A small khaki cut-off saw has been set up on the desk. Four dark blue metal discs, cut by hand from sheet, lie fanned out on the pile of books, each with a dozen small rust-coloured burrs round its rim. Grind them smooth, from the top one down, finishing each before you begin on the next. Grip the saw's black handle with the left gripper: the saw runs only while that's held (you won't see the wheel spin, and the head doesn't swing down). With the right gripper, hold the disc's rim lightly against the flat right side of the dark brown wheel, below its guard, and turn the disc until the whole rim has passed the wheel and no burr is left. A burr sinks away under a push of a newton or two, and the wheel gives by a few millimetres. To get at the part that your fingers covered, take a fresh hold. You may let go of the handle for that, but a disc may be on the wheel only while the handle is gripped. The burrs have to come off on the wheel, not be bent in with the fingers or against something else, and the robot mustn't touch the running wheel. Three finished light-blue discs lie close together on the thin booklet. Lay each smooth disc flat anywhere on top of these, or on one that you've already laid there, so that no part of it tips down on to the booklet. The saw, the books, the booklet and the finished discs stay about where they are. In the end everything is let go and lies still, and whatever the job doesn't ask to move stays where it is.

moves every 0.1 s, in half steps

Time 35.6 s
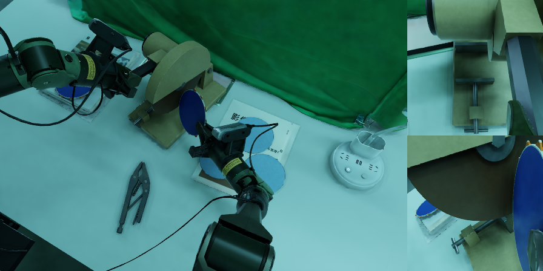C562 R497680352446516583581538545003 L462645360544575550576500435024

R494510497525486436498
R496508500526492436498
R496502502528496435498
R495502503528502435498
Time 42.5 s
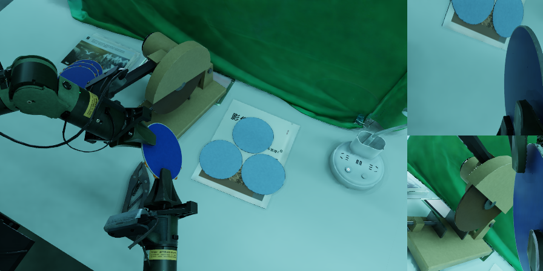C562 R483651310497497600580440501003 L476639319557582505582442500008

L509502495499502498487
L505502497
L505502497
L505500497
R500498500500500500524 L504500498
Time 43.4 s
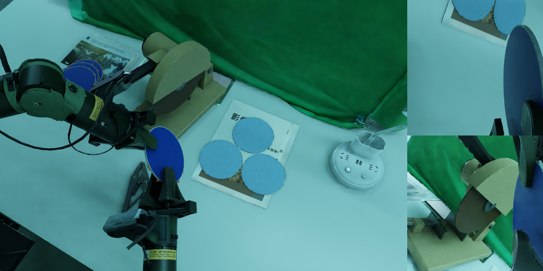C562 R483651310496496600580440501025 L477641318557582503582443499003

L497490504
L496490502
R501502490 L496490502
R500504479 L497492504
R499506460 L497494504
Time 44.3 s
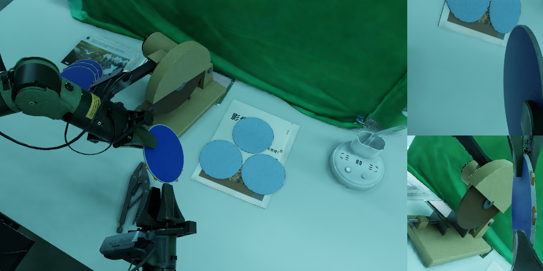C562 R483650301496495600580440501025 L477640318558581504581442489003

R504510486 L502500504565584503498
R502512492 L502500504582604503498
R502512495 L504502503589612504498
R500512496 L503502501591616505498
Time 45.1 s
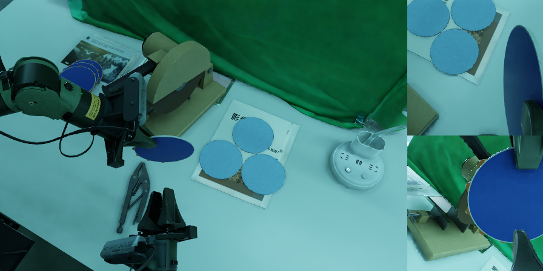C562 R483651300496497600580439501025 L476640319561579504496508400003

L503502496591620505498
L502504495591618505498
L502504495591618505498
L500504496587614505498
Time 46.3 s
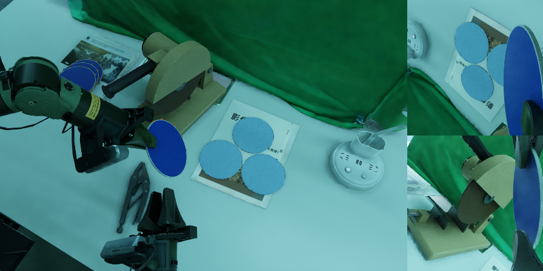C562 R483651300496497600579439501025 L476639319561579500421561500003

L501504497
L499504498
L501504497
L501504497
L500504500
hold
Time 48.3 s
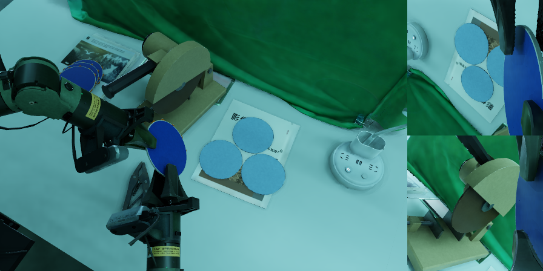C562 R484650311495497600578438502025 L476640319561579500421561501003

R505496504500502500475
R505496502500502500475
R505496502500502500488
R503496501
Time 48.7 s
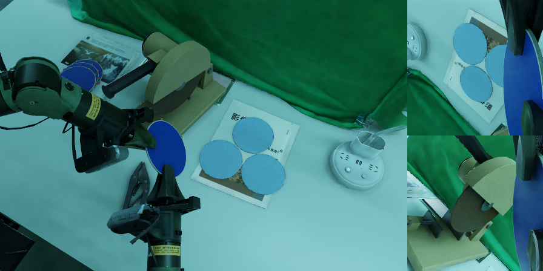C562 R484650312495497600579438502003 L476640319561580500420561501003

R503496501
R503496501
L501498497500500500524
L501498497500500500524
R502496499 L501498497500500500516
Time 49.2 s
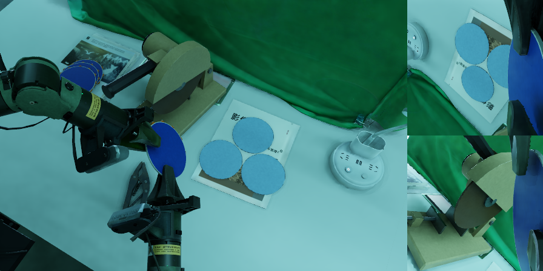C562 R484651312495500600578438504003 L476640319561579500421561501024

R502488499506502499498
R502486499507502501498
R502488499507502501498
R500490500
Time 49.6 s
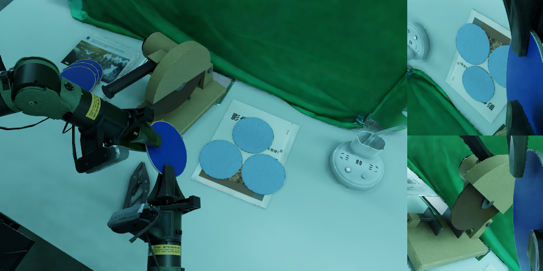C562 R485650312496498600578437502003 L477639319562579500421562500025

R500494500 L491494500
L487488500
L472472504498494501500
R497504499 L459458509495488503500
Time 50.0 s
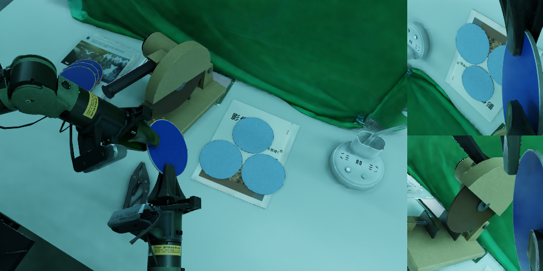C562 R485649312497496600578437500003 L475637319561579500421561499025

L454456528484464500527
L453464544475442500527
R503504510498502508498 L458480566463414495514
R506502519496506518498 L463492579455396493500
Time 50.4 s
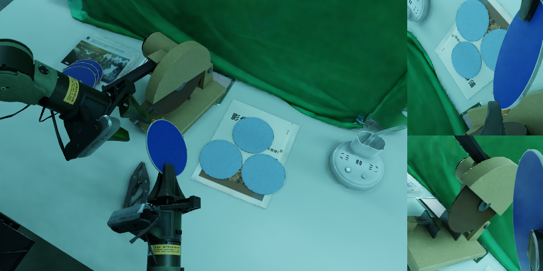C562 R485650312497497600579438500003 L469632325562578509429560464051

R517502543498514542498 L464496588450384484500
R527502563498520563498 L463500591448380480500
R535508577501526581498 L465500590451380472500
R538510582505532593498 L464498588453382469500
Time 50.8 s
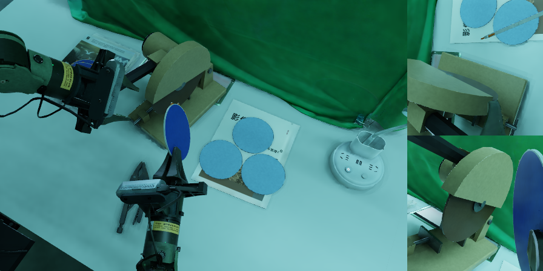C562 R488650321508499600592462492003 L465632336558578525469549419051

R538516582511534596498 L465502583453384464500
R536520578514536597498 L464506581454386461500
R535524572520536596498 L467516573456390460500
R532528567524536594498 L469524569457394459500
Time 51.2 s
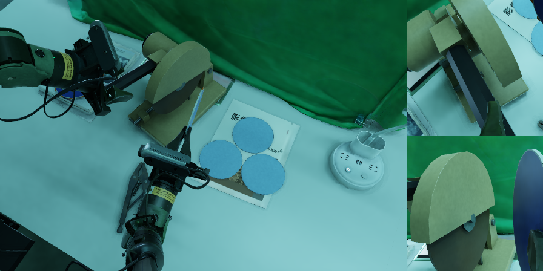C562 R494655336531502595593521469003 L460634348550576542543521412051

R529534562528538594498 L481536561466412466500
R527538558532538592498 L494548556473430471500
R522544552535538590498 L508554548484458484500
R520546549538538586498 L517556543493478492500
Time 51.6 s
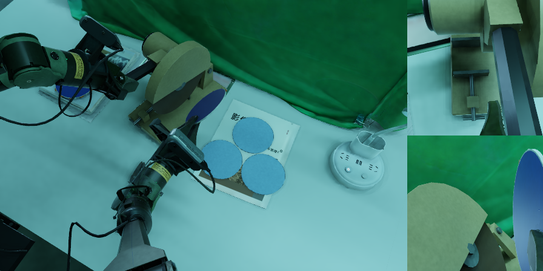C562 R497660346548507587565563459003 L460639355544576548573501432051

R514548542541540584498 L514544534499492498500
R512552539543540583498 L510532526
R506554536545538578498 L502518517
R499554532545536574498 L500510512
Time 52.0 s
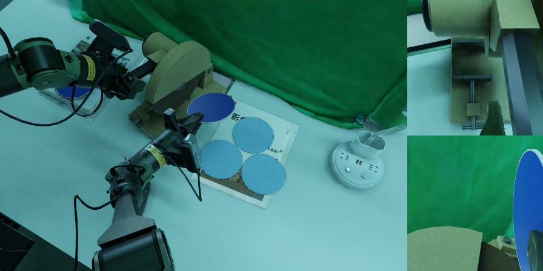C562 R500669353564514576519593467003 L462645359543576549575500434051

R489542531536528558498 L498506508501500502460
R480530529530520543498 L497506506501498502460
R478514526518508524498 L497506506501500502463
R479504520511502512498 L499506503501500502477
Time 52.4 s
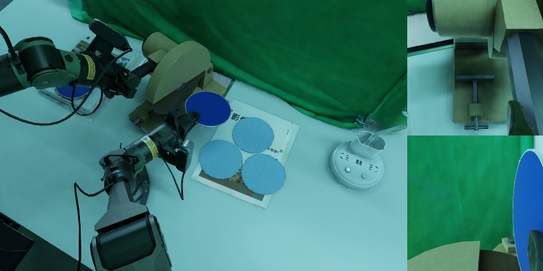C562 R497675358570519569488598484003 L462645360543576550576500435024

R488498511505498504498 L501506502501500502477
R492496507 L501504502500500500477
R496494505 L501504502
R497494504 L501504502
R497494504 L501504502
R497496504 L501504502
R497496504
R497496504
R497496504
R497496504
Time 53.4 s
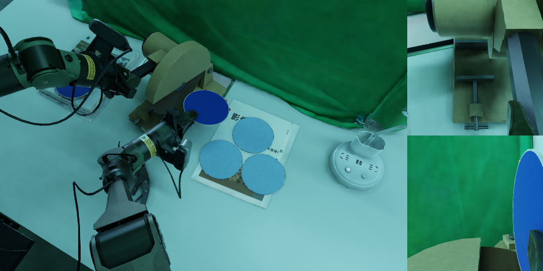C562 R497675359570519569487598486003 L462645360543576550576500435024

R497496504
R496498502
hold
hold
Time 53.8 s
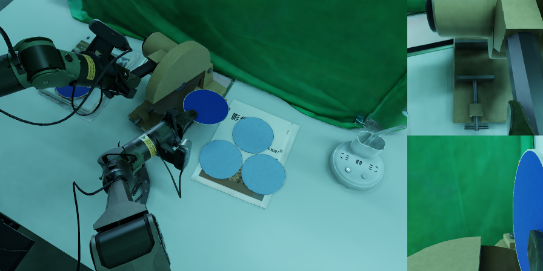C562 R496675359570519569487598486003 L462645360543576550576500435024

hold
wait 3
R492498507503498501498
R485498510
R478500514504500503498
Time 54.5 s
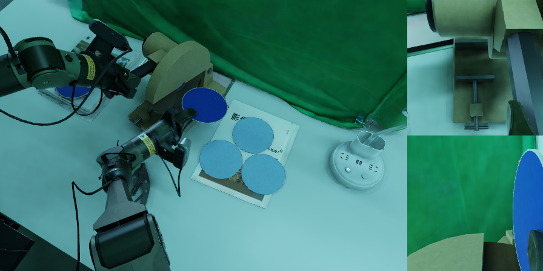C562 R496674360569519570487598487003 L462645360543576550576500435024

R476504515502502504498
R483512511500498500498
R491514505499494498498
R493512504500482491498
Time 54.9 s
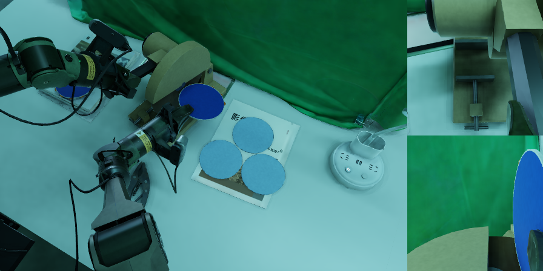C562 R494673362569518570485598490003 L462645360543576550576500435024

R495514503500470484498
R501510502498456476498
R504504503498446471498
R504498500498440467498
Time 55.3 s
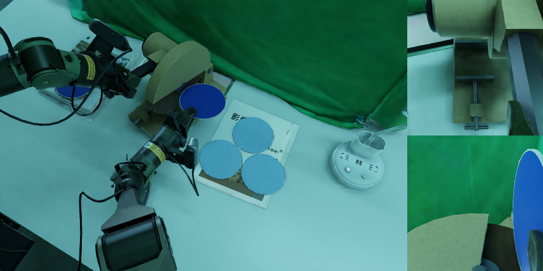C562 R496674361553509584501599488003 L462645360543576550576500435024

R504494498499436464498
R503494496499438464498
R502494495500440466498
R500496491500442466498
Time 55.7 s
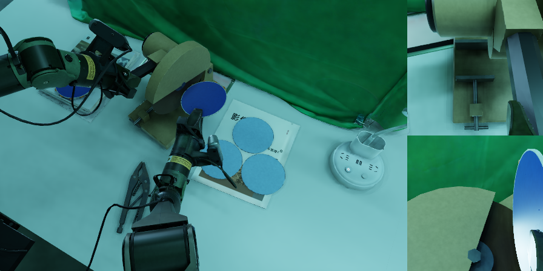C562 R498674360523503597523597491003 L462645360543576550576500435024

R499498489500442466498
R497500486501444465498
R497498486504446466498
R494498485506448465498
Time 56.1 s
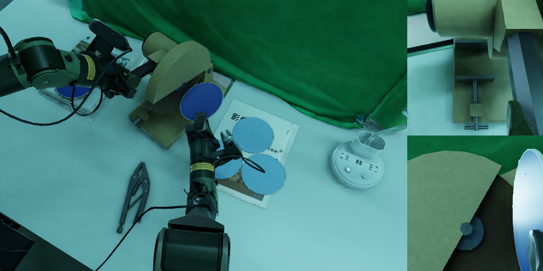C562 R499675358493504600542591499003 L462645360543576550576500435024

R494500485507450462498
R492502486509452459498
R492504489510452456498
R488508491512454450498
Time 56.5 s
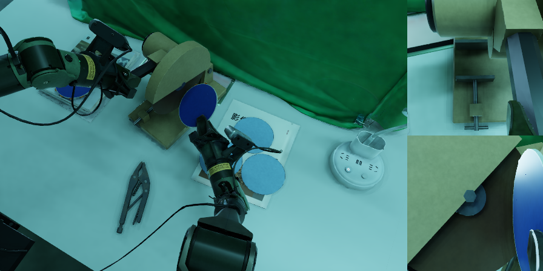C562 R499676355468506595560578515003 L462645360543576550576500435024

R487508489514456447498
R488510491517460443498
R488512491520464441498
R486514492522468440498
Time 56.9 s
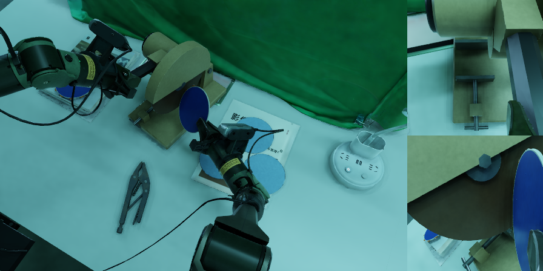C562 R498677353451513586577554536003 L462645360543576550576500435024

R487516493524472439498
R488516495525480436498
R491518496525484436498
R492518498526490436498
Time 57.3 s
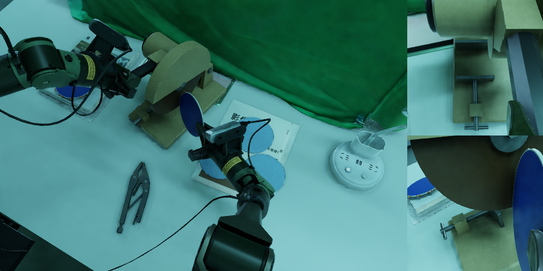C562 R498680352446520582584524549003 L462645360543576550576500435024

R491512500528494435498
R489510501528500435498
R489512501526506438498
R490512503524510439498
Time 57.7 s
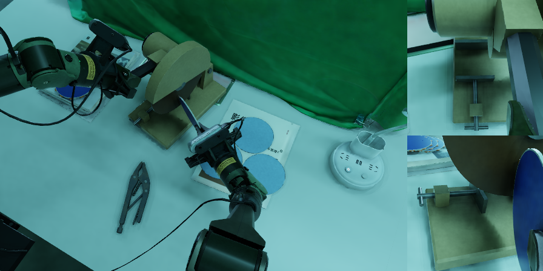C562 R498682352453527584584483552003 L462645360543576550576500435024

R494512506522512440498
R497510506520516441498
R498510508518520445498
R498510508515522448498
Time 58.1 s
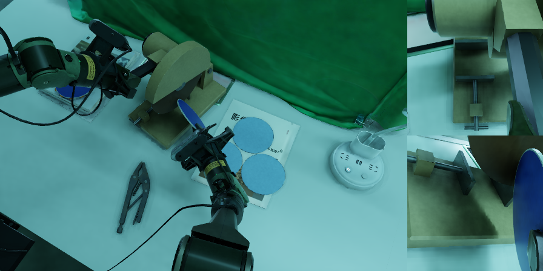C562 R497684353471531590573447542003 L462645360543576550576500435024

R498508508514526451498
R497508506510530456498
R497506506509532459498
R496506505505536463498
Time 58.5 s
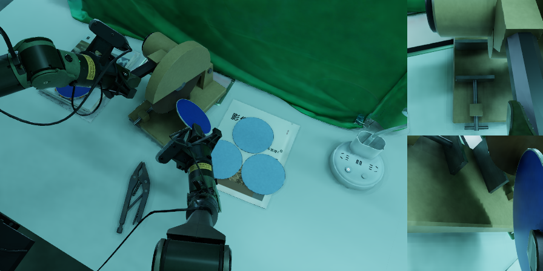C562 R497685354489531594563428531003 L462645360543576550576500435024

R495506503503540464498
R494510501500542466498
R492512502500544466498
R491512505499550469498
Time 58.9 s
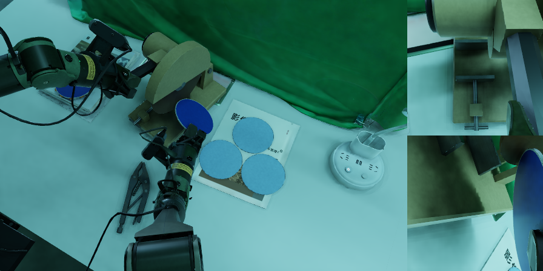C562 R495686354518530594551416517003 L462645360543576550576500435024

R490508507498554467498
R490504507497556470498
R490500507496558472498
R492498507496552477498
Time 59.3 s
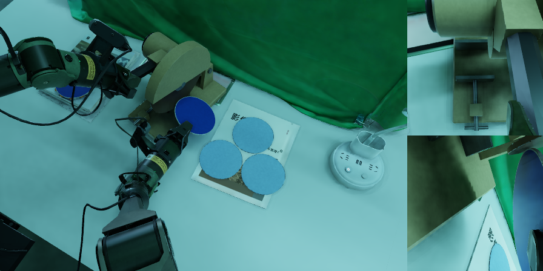C562 R493686356545526585541409506003 L462645360543576550576500435024

R492494507498546480498
R496494505500532487498
R496494505500522491498
R496496502502508495498
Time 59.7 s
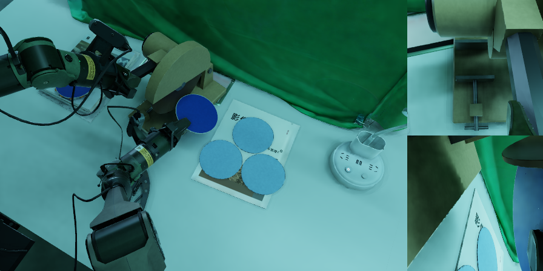C562 R493685357564522573533406499003 L462645360543576550576500435024

R498498501501500497498
R504500495
R512500489499500498498
R519500481496502497498
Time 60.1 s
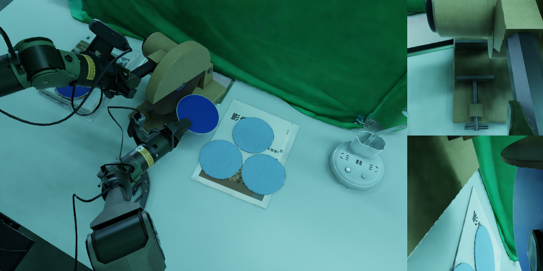C562 R493685356564521573532405499003 L462645360543576550576500435024

R526498477496504497498
R520500482
R517502489
R515502494
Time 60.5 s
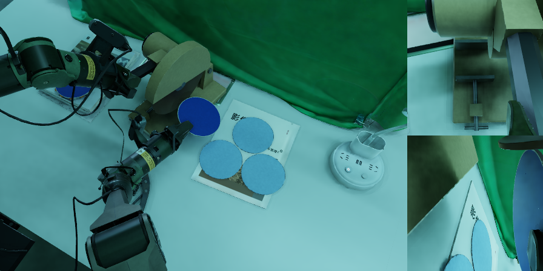C562 R494684354564522573531405501003 L462645360543576550576500435024

R513502495
R513502495
R513502495
R511502496
R508500498
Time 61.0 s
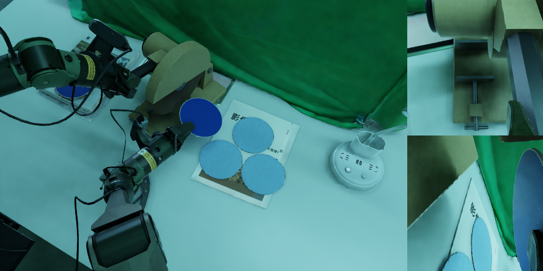C562 R496684354565522573531405501003 L462645360543576550576500435024

R505498497
hold
hold
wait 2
R509498500506500506498
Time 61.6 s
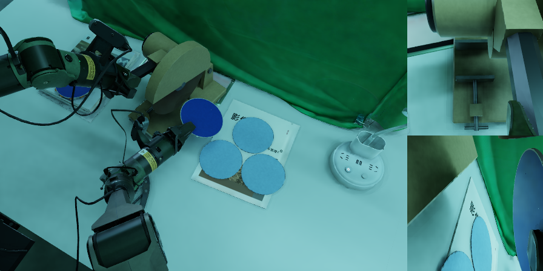C562 R496684353565522573531405500003 L462645360543576550576500435024

R517498498514500513498
R533500498530500529498
R543500499543500545498
R550502500555498563498
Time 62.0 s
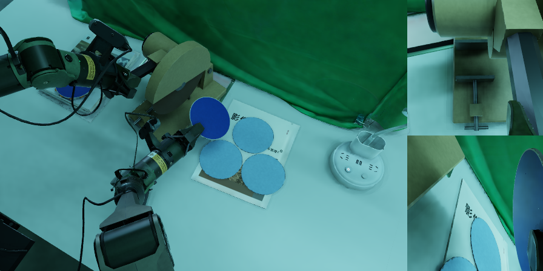C562 R502684352564519575546413483003 L462645360543575550576500435024

R553504501559496575498
R548504501561494583498
R544504501560494588498
R537504500558494594498
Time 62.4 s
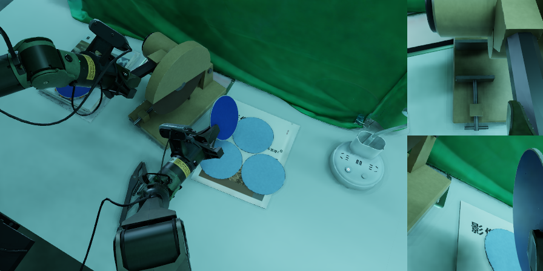C562 R511684352555519582578452459003 L462645360543575550576500435024

R534506500554494596498
R533508498549496598498
R532510496546498600498
R530514493540500603498
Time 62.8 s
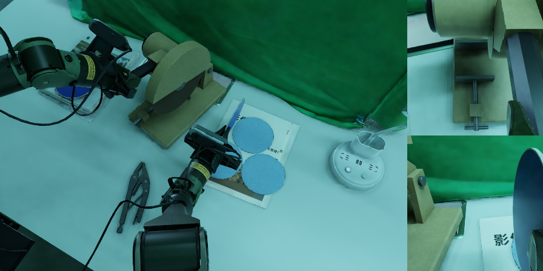C562 R517684352544521587587514453003 L462645360543575550576500435024

R528516489536502603498
R530522484531504606498
R528526480528508606498
R529532473522512607498
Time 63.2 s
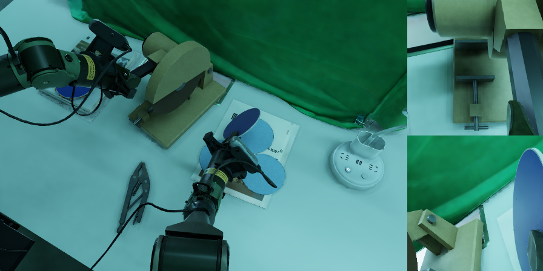C562 R522686349535527590559569457003 L462645360543575550576500435024

R528536469517514607498
R527540465511518599498
R523542462507520592498
R515536469503516569498
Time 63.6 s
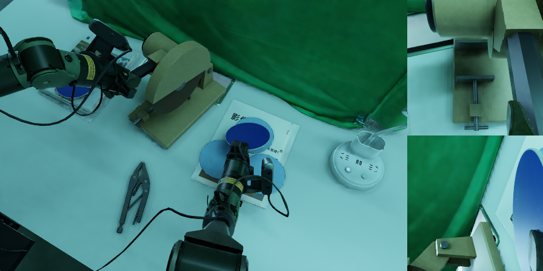C562 R527691344528537589508591460003 L462645360543575550576500435024

R512528475500512550498
R504518486498506526498
R501510493497502511498
R498506496
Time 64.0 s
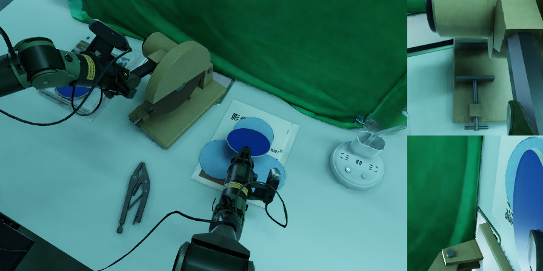C562 R528692342525540588491592461003 L462645360543575550576500435024

R501506497
R501506497
R501508497
R501506497
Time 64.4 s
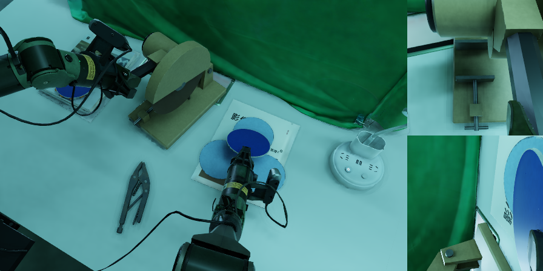C562 R528693341525541588491591460003 L462645360543575550576500435024

hold
hold
hold
hold
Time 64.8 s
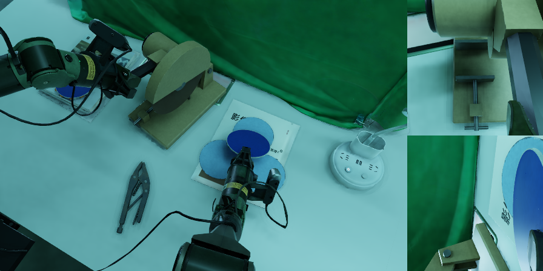C562 R528693341525541588491591460003 L462645360543575550576500435024

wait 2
R500504500
R500508500
R501516502
R501522502
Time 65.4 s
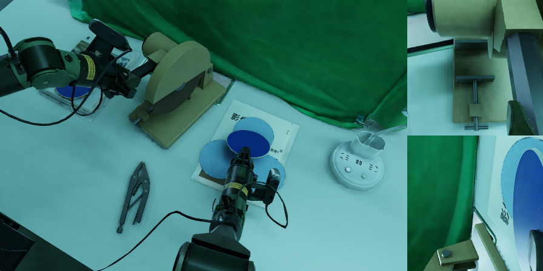C562 R528693341525541588491591459003 L462645360543575550576500435024

R501524502 L500504500500500500540
R501520502 L501504502500500500540
R501514502501502502514 L500502500501500502540
R501510502499502503507 L496492500501500502526
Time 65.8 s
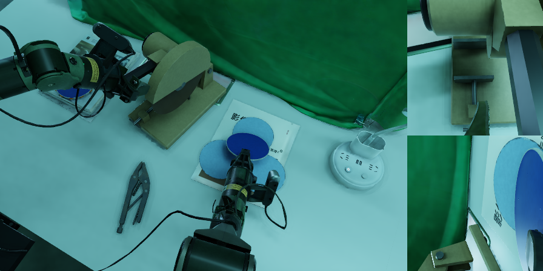C562 R528696341525542587491591459006 L463647360543576549575500434065

R501510502495502503519 L490480494500500500511
R499512503490500503513 L486472487
R500514504485500506527 L474452478
R501514506483500507520 L466432466
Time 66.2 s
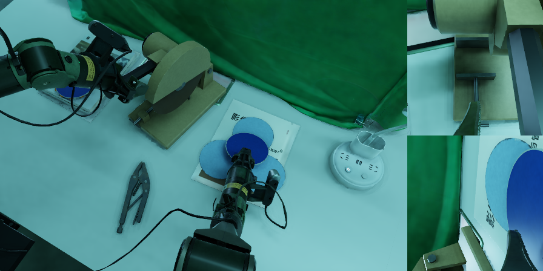C562 R528698341524547585490588454038 L461644359542576550576500435075

R502510508485502506524 L455414477504500495500
R502510508487502505515 L446406493508498493500
R499506503493500504508 L438414529516502491500
R498504496 L434426559523504492500
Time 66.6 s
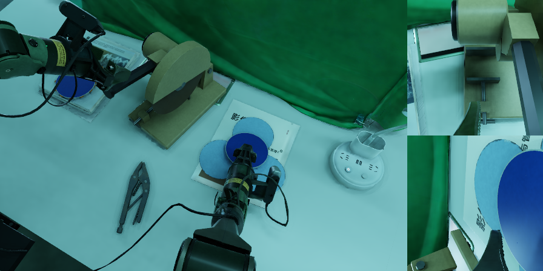C562 R528700342524553581488585448057 L453631360545571554576501435075

R494500485 L438474575532518505500
R489500472 L450516575539532517500
R482490462 L452568567543544533500
R474478462 L454596562545552541500
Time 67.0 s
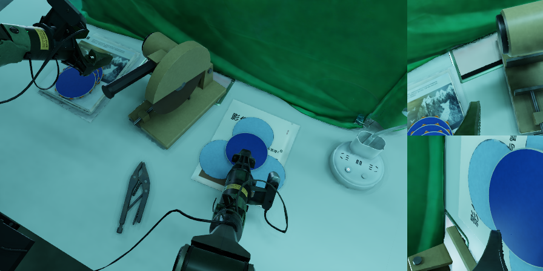C562 R527699337523554581488584447057 L442637374546565560563524426075

R447462470509492504468 L445608553547552545500
R421454477512486505468 L435606547549550544500
R382454484519478510482 L421600539551544543500
R354454491525470512500 L412598534552540545500
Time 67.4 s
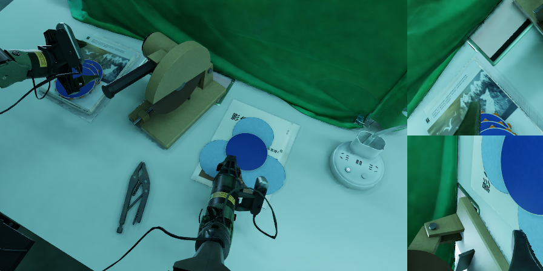C562 R514691333516548586490588453027 L429658382546563563531555423075

R338456488529466516500 L399594523552534549500
R333452482530464518500 L390590516553528551500
R336448471529462520500 L388576504548522551500
R339446460529462523500 L392566498545520553500
